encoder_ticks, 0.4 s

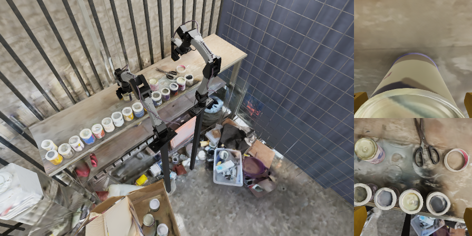R joints -10 78 98 -84 -5 -11, 279 -246 884, 45 1 -89, 4 -100 1, 94. L joints -9 126 103 -58 0 0, 460 143 634, 16 -1 -99, -14 -99 -1, 93. Camera -551 646 1816, 40 -42 -81, -72 -69 0
1933,2932,3159,1096,1994,1921,94,1951,3486,3222,1392,2046,2048,93

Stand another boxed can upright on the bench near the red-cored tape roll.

2018,2947,3126,1141,2017,1965,94,1953,3388,3239,1277,2049,2047,94
